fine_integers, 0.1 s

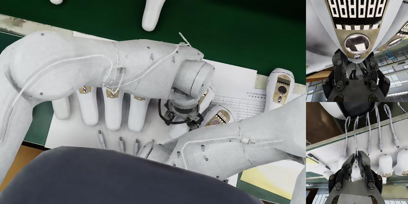R 194 -36 41, 8 -2 -100, 29 96 0, 9. L 297 -69 49, -31 -13 -94, -27 -94 22, 54. Camera 190 -10 974, 16 4 -99, 24 -97 0
19382,-3614,4053,4422,30306,-194,908,29725,-6946,4874,28918,-4471,-4372,5420

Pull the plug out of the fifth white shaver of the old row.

19226,-3456,2110,4978,30574,-163,0,29728,-6952,4869,28920,-4463,-4360,4008
